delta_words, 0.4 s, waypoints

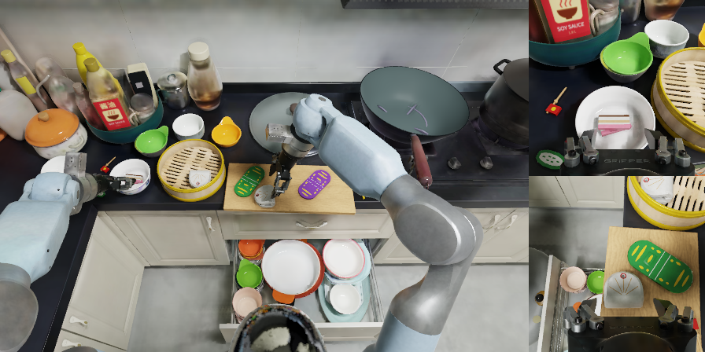R 22 797 527, -31 95 -1, -5 0 100, 80. L -434 810 561, 9 75 65, 99 0 -13, 67. Camera 891, 0 82 58, 100 0 0

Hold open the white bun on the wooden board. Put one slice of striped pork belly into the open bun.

R right 0 tipaway 0 L left 6 down 2 ccw 1 close 2
